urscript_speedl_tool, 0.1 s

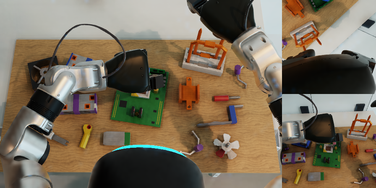R 125 610 415, -22 89 40, -73 -42 53, 50, tips -32 53 137, -33 111 128, -56 40 57. L -6 733 341, 18 90 40, 98 -14 -15, 25, tips 2 67 131, 4 98 134, 43 42 57. Camera 859, -1 92 38, 100 1 0

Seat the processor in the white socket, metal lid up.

speedl(in_tool([0.000, 0.000, 0.000, 0.00, 0.00, 0.00]), a=5) # right
rq_move(103) # right
set_thumb([0.000, 0.000, 0.000]) # right
set_index([0.000, 0.000, 0.000]) # right
set_middle([0.000, 0.000, 0.000]) # right
speedl(in_tool([-0.043, -0.018, 0.109, 0.15, 0.08, 0.10]), a=5) # left
rq_move(255) # left
set_thumb([0.000, 0.000, 0.000]) # left
set_index([0.000, 0.000, 0.000]) # left
set_middle([0.000, 0.000, 0.000]) # left
